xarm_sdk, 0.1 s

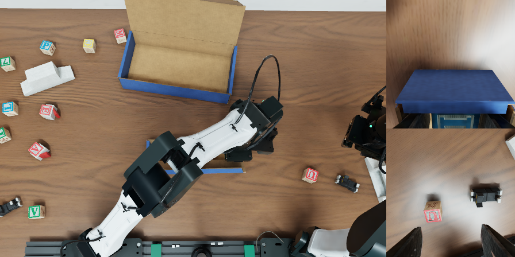R 247 -372 154, 0 0 -100, -44 -90 0, 49. L 272 -93 26, 0 1 -100, -100 -3 0, 40. Camera 40 41 903, 32 -2 -95, 0 -100 2
right.set_servo_cartesian([247.3, -371.8, 153.7, 179.8, -0.1, -26.0])
right.set_gripper_position(447)
left.set_servo_cartesian([272.0, -92.8, 26.5, 179.9, 0.5, -88.3])
left.set_gripper_position(364)

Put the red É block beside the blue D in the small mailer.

right.set_gripper_position(457)
left.set_servo_cartesian([280.2, -103.6, 73.8, 182.3, -2.9, -88.4])
left.set_gripper_position(410)
